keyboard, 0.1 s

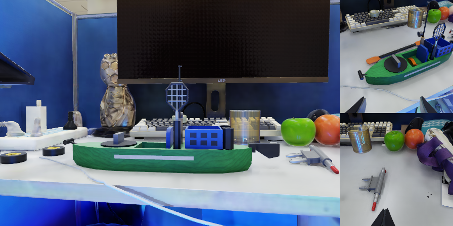R 292 -20 306, 9 28 96, 99 2 -10, 0. L -189 -28 311, 57 24 79, 82 -5 -57, 52. Camera 111, 0 4 100, 100 0 0

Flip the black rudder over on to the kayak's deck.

R> a6 f3 w4 k1 q2 L> d6 f1 w5 e2 j1 x12
